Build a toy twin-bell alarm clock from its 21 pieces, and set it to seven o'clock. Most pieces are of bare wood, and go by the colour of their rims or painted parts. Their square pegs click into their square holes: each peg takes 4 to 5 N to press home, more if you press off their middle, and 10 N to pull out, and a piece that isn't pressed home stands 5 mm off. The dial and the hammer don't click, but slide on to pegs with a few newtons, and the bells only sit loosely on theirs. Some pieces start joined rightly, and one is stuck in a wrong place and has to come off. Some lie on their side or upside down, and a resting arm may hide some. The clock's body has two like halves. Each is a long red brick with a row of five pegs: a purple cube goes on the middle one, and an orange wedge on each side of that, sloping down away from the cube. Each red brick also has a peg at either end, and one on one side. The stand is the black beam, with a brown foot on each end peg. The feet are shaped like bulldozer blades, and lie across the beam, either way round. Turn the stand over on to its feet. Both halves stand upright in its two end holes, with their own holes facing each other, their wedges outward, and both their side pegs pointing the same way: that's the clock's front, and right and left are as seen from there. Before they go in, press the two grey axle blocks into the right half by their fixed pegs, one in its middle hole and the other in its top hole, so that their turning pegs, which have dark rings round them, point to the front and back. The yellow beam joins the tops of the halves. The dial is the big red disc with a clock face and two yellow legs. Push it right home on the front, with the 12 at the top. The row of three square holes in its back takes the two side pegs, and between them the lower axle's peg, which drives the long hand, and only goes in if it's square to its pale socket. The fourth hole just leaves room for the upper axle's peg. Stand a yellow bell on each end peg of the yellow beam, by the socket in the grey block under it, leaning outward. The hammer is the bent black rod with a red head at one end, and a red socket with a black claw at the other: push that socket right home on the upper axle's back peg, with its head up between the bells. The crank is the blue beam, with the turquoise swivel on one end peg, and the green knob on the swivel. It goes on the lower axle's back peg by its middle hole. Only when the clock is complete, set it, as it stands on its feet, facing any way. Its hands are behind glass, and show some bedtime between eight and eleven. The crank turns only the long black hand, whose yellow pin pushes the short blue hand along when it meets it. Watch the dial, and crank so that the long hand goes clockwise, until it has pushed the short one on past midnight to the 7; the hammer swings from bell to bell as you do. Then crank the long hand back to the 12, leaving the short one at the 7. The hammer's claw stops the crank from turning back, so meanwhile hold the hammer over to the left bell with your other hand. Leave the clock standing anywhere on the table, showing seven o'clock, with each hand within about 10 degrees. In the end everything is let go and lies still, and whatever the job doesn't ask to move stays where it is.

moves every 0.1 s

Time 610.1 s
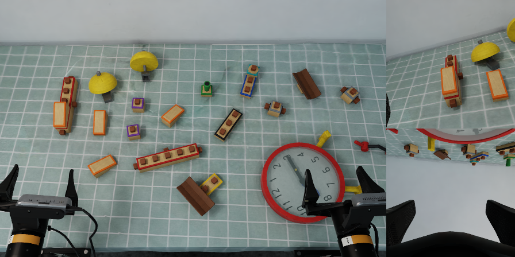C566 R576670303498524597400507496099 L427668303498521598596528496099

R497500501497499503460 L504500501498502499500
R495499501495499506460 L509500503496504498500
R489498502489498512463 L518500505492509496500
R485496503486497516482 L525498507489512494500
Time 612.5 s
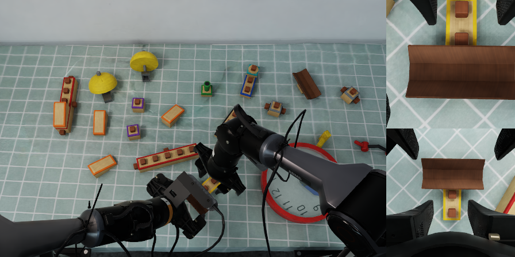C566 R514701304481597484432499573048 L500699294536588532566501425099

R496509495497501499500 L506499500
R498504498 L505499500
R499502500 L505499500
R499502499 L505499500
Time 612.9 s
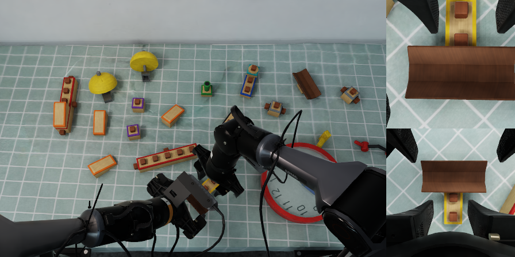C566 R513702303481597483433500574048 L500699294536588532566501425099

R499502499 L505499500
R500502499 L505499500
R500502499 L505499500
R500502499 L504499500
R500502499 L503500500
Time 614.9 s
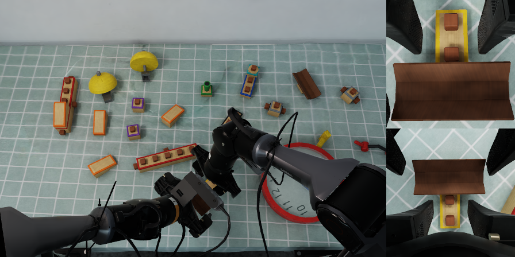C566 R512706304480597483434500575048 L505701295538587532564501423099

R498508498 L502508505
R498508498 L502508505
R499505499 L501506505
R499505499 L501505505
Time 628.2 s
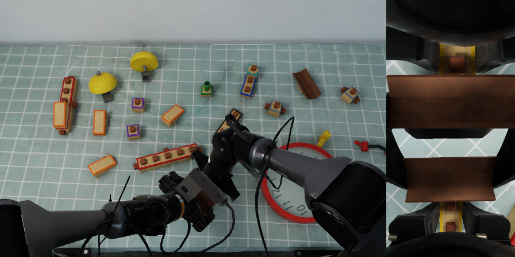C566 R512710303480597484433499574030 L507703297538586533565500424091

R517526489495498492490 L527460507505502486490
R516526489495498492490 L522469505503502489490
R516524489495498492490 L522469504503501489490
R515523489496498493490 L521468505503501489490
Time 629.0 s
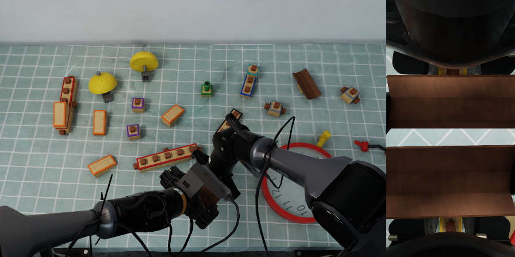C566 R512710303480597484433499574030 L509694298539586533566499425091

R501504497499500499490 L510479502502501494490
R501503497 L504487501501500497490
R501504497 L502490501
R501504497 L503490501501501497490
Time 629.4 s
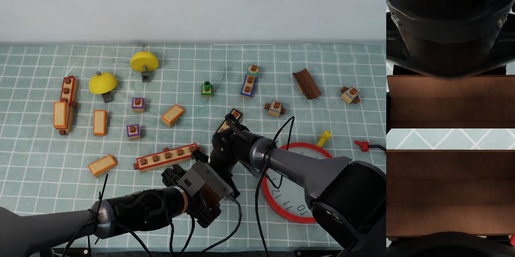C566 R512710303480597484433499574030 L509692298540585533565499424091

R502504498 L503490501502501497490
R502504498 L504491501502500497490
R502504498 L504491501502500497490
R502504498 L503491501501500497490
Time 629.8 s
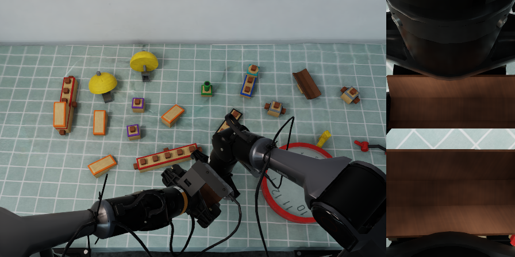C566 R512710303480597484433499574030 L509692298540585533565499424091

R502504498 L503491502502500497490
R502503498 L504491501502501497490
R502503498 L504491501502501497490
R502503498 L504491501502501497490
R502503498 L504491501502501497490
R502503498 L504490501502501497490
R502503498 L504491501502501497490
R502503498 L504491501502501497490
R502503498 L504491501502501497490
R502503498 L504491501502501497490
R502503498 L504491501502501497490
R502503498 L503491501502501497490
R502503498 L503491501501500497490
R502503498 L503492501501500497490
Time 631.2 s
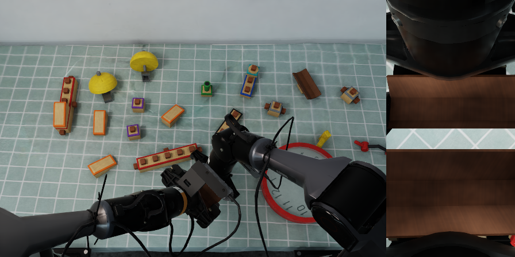C566 R511710303480597484433499574030 L509692298540585533565499424091

R502503498 L504492502501500497490
R505507497499499498490 L503505501
R508511496498499497490 L501518501501500498490
R510515493497498495490 L499529500
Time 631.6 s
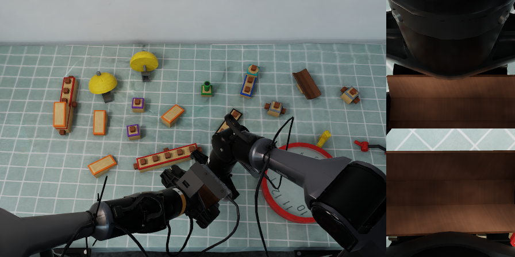C566 R511710303480597484433499575030 L509693298542584535565499424091

R514519491496498494490 L498539499499500501490
R516523490495498493490 L501527500499500500490
R517526488495497492490 L504515500499501499490
R517527487495497491490 L505510500498501500490
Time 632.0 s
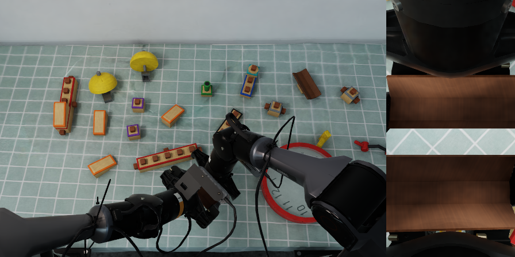C566 R512710303480597484433499575030 L510694299546580538565499424091

R518527486495497491490 L507505501498501499490
R519528485495497491490 L509503501498501499490
R520530485494497490490 L510499502499501498490
R520529485494497490490 L511496502499501497490
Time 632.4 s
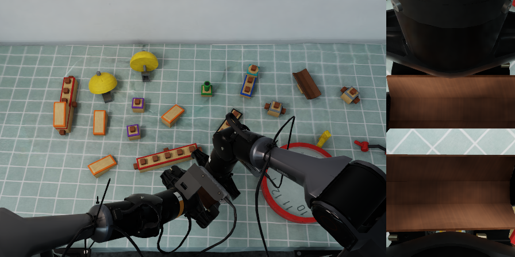C566 R512710303480597484433499575030 L510694299546581537565499424091

R520529485495497490490 L513493503500501496490
R513519489497498494490 L513492503500501496490
R507510492498498497490 L512492503500501496490
R508512492498498496490 L513492502500501496490
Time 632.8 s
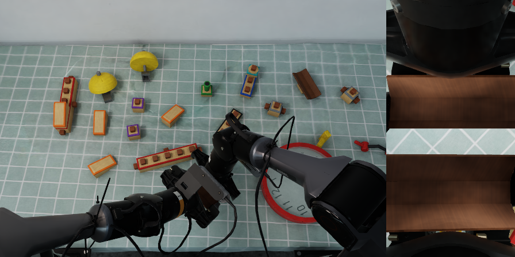C566 R512710303480597484433499575030 L510694298545581537565499424091

R509514491497498495490 L513492503500501496490
R510516491497498495490 L512493503500501496490
R510516491497498495490 L512493503500501496490
R510516491497498495490 L513493502500501495490
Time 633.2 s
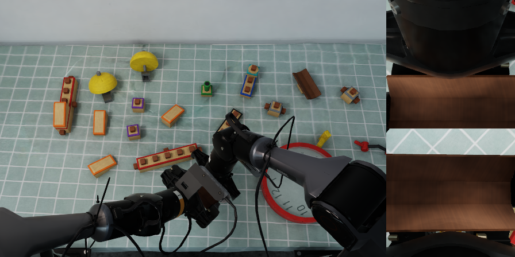C566 R512710303480597484433499575030 L510694299545581537564499423091

R510516491497498495490 L513493502500501495490
R510516490497498495490 L513493502500500495490
R510516491497498495490 L513493502500500495490
R510516491497498495517 L512493502500500495490
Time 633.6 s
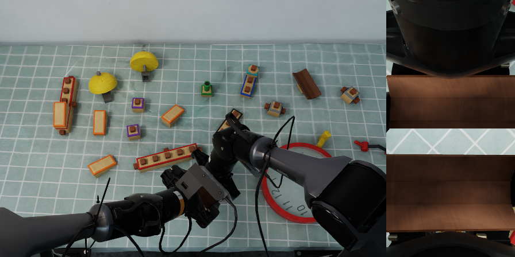C566 R512710304480597484433499575031 L510694298545581537565499424091

R510516491497498495517 L512493502500501495490
R510516490497498495514 L512493503500501495490
R508510490497498496500 L511491503500501495490
R508509491497498496500 L511490503501501495490
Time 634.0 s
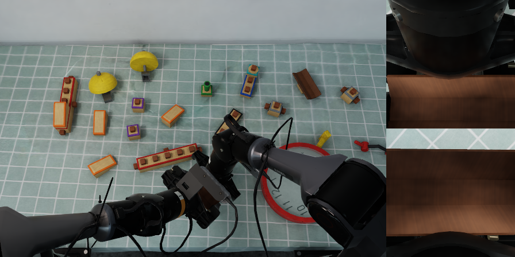C566 R513712304481597484433500575046 L510695298545582536564499423091

R508509491497498496500 L511490504501500495490
R508509490497498496500 L511490503501500495490
R510502493497498496500 L511490503501501495490
R512495495498497497500 L511490503501501496490
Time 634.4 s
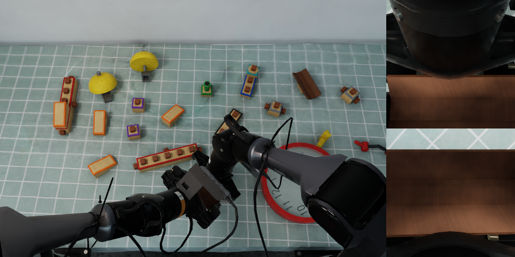C566 R513712304482597484434500575046 L510695298545582536565498424091

R522484504502494498500 L507487502501501496490
R530474512506490500500 L502486501501499496490
R545465521514485502500 L506486513501496498490
R555459530520481503500 L509491525500492501490
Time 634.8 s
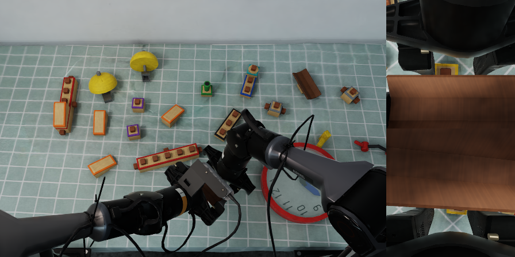C566 R522705307482598490426494567046 L514688301550577539565496424091

R563457532526479502500 L514496541499490505490
R566458531529477500500 L515504550497489508490
R570461525530476495500 L515510553495489509490
R571462521532475491500 L514514553494490509490
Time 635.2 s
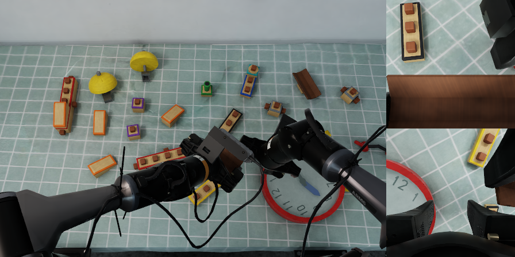C566 R544692315483598513413479543046 L522684318543578544573498432091

R572465513532475486500 L512519552492491508490
R572467508532476482500 L511522551492493508490
R564472502527479480500 L508527545491495506490
R555476500524481480500 L506530539491496505490
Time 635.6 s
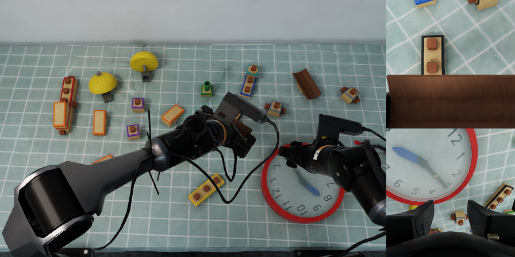C566 R566684315492592539402486514046 L528687336537582543578498438091

R543481498518485482500 L502534526492497504490
R534484498515488484500 L500536516493498504490
R524487499511492488500 L498533505495499504490
R518488500509495491500 L498528500496500503490
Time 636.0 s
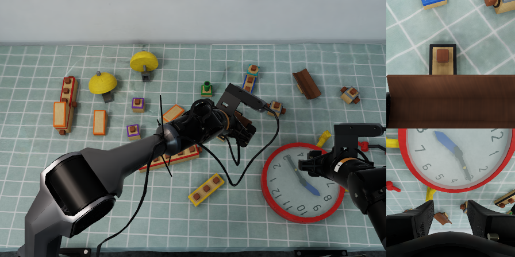C566 R575681313500587550400500501046 L529694342534585541579497439091

R512490501507497494500 L498520498496500502490
R507491502506498496500 L498516498497500502490
R505492503504499498500 L497515497497499502490
R504492503504500498500 L497514497497499502490
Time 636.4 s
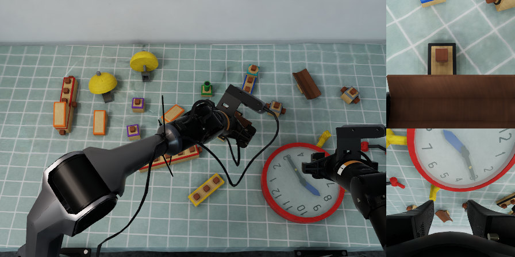C566 R577681313502586551400503499046 L529695342534585540579497439091

R504492503504500498500 L497514497497499502490
R503493503504500499500 L497514497497499502490
R503493503504500499500 L497514497497499502490
R502493503504500499500 L497514497497499502490
R502492503504500500500 L497514497497499502490
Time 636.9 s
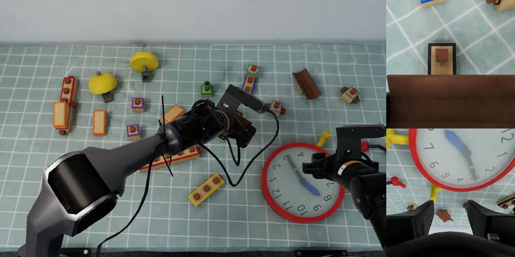C566 R577681313502586551400504499046 L529696342534585540579497439091

R502492503504500500500 L497514497497499502490
R502492503504500500500 L498511497497500501490
R502492503504500499500 L498508497
R502492503504500499500 L498505498
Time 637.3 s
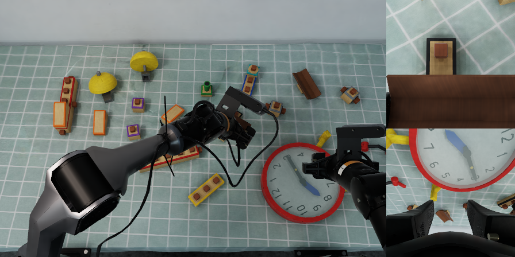C566 R577681313502586551400504499046 L529698342533586539580497440091

R502492503504500500500 L498504499
R502492503504500500500 L498504499
R501492503504500500500 L497504499
R502492503504500500500 L497504499
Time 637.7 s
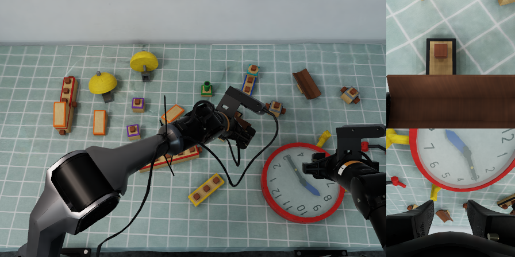C566 R577681313502586551400504498046 L529698342534586539580496439091

R502492503504500500500 L498504498
R502492503504500500500 L498504498
R502492503504500500500 L498504498
R502492503504500499500 L498504498
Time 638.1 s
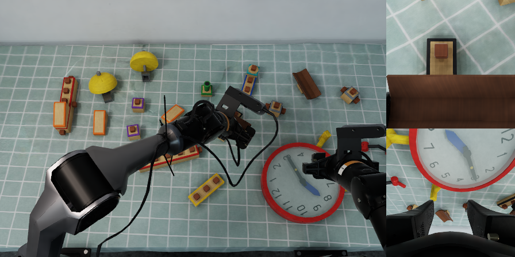C566 R577681313502586551400504498046 L529698342534586539580496439091

R502492503504500499500 L498504498
R502493503504501500500 L498504498
R502493503504501500500 L498503499
R502492503504500499500 L499502499
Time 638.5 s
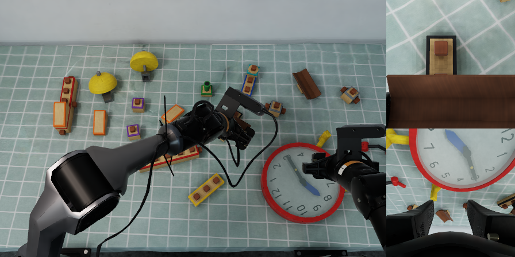C566 R577681313502586552400503499046 L529698342533586538579496439091

R502492503504500499500
R502492503504500499500
R502492503503500500500
R502492503503500500500
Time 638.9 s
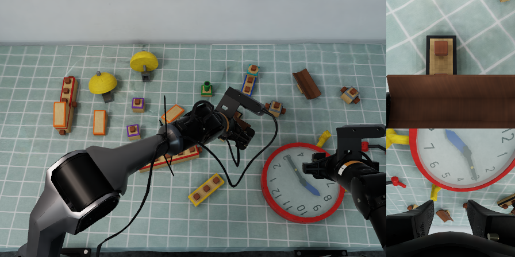C566 R578681313502586552400504498046 L529698342533586538579496439091

R502492503504500499500
R502492503504500499500
R502492503504501500500
R502492503503500500500
R502492503503500500500
R501492503504500500500
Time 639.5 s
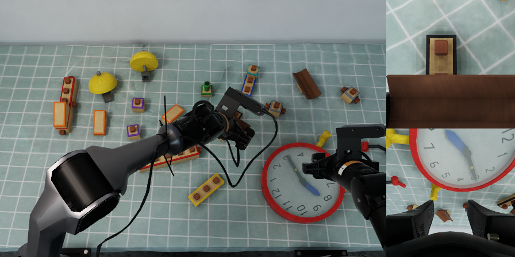C566 R577681313502586552400504498046 L529698342533586538579496439091

R502492503504501500500
R502492503504501500500
R502492503504501500500
R502492503504500499500
R502492503503500499500
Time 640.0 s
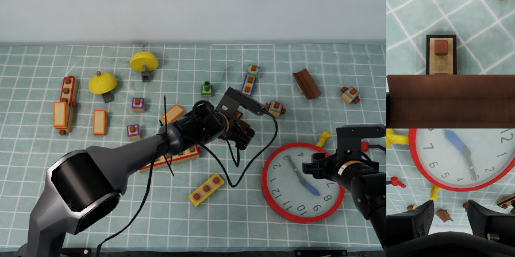C566 R577681313502586552400503499046 L529698342533586538579496439091

R502492503504500499500
R502492503504500499500
R503492503503500499500
R502492503503500499500
R502492503504500499500 L494503500500499502490
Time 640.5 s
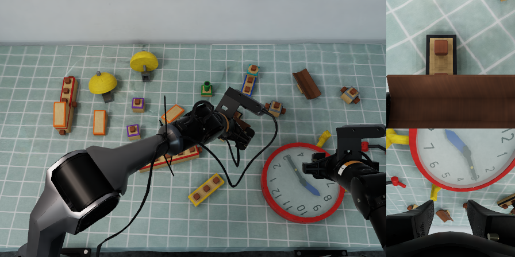C566 R577681313502586552400504499046 L528699342533586538579496439091

R502492503504500500500 L490506500500499503490
R503493503503500500500 L490506500501499504490
R502492503503500500500 L490504501501499503490
R502492503504500500500 L491502502501500503490
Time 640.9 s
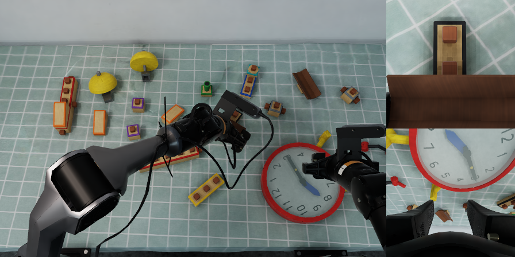C566 R577681313502586552400504498046 L525702341530588538580499440091

R502492503504501499500 L492501502
R502492503504500499500 L495501502
R502492503504501500500 L497502502
R502492503503500500500 L500502503
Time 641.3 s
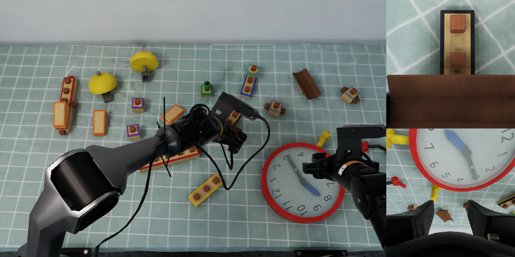C566 R578681313502586552400504499046 L524703341528589537580499440091

R502492503503500499500 L501500503
R501492503504500499500 L501500503
R501492503504500500500 L500500502
R502493503503500500500 L500499502
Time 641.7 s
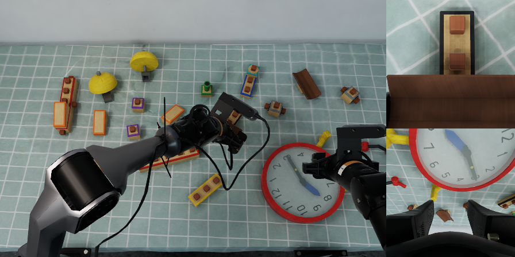C566 R577681313503586552400504499046 L524704341529588537580500440091

R502492503503500499500 L500499502
R502492503504500499500 L500498503
R502492503504500500500 L500498503
R502492503503500500500 L501498503
R501492503503500500500 L501498502
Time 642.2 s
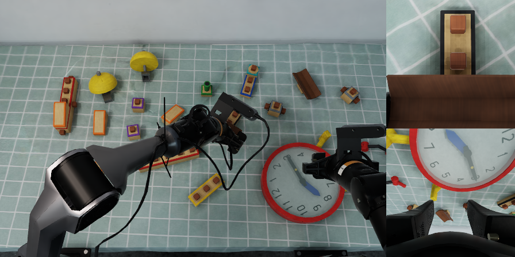C566 R577681313502586552400504498046 L524704341528588537580500440091

R502492503504500500500 L501498502
R502492503504500500500 L501498502
R502492503503500500500 L501498503
R502492503504500499500 L501498502
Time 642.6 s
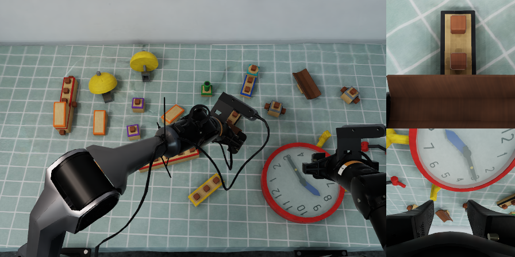C566 R577681313502586552400504498046 L524704341528588538580500440091

R502492503504500499500 L501498502
R502492503504501500500 L501498502
R502492503504501500500 L501499502
R502492503504501500500 L501498502
R502492503503500499500 L501498502
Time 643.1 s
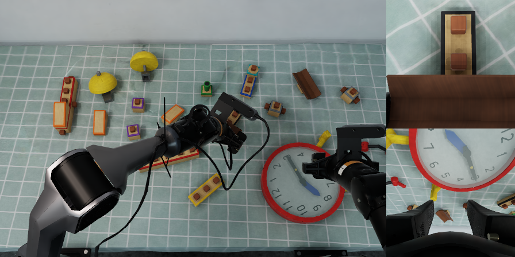C566 R577681313502586552400503499046 L524704341528588538580500440091

R502492503503500499500 L501499502
R502492503504500499500 L501499502
R503492503504500499500 L501498502
R503492503503500499500 L501498502
R502492503503500499500 L501499502
R502492503504500500500 L501499502
R502492503504500500500 L501499502
R502492503504500499500 L501498502
R502492503504500499500 L501498502
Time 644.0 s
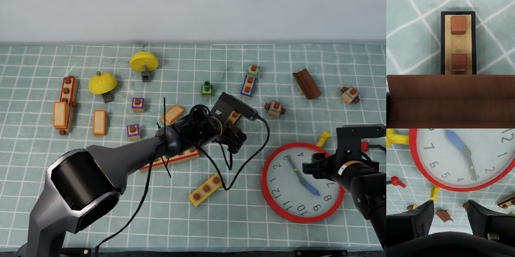C566 R577681313502586552400504498046 L524704341528588538580500440091

R501492503503500500500 L501498501
R502492503503500500500 L501499501
R502492503504500500500 L501499501
R502492503504500500500 L500497501
R502492503504501500500 L500495500
R502492503504500499500 L502494500
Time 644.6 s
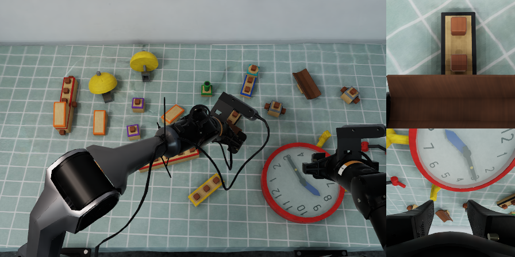C566 R577681313502586552400504498046 L524704341528588538580500440091

R502492503504501500500 L504493500502500499490
R502492503504500499500 L504494500
R502492503504500499500 L503495501
R502492503504500499500 L503496500
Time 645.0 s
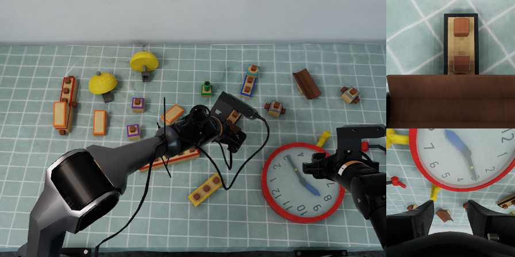C566 R578681313502586552400504499046 L523703342528588539580501440091

R502493503503500499500 L503497500
R502492503503500500500 L503497500
R502492503504500500500 L503497499
R502492503504500500500 L503497499
